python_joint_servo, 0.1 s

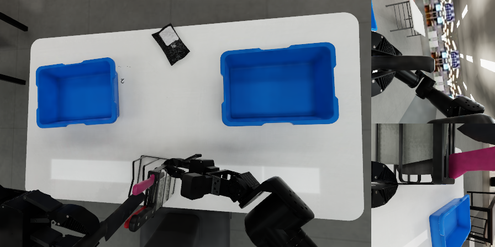R joints -19 -49 54 -97 -23 1 40, 347 -42 101, 8 87 -48, 100 -9 0, 2. L joints -1 40 -13 -132 36 15 -61, 283 3 409, -12 -99 0, -98 12 -14, 26. Camera 450 -200 702, 4 18 -98, 1 -98 -18
right.servo_j([-0.335, -0.851, 0.950, -1.697, -0.401, 0.011, 0.696])
right.gripper.move(0.002)
left.servo_j([-0.023, 0.700, -0.222, -2.311, 0.634, 0.255, -1.071])
left.gripper.move(0.026)

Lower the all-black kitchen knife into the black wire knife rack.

right.gripper.move(0.000)
left.servo_j([-0.017, 0.701, -0.216, -2.315, 0.636, 0.249, -1.070])
left.gripper.move(0.000)
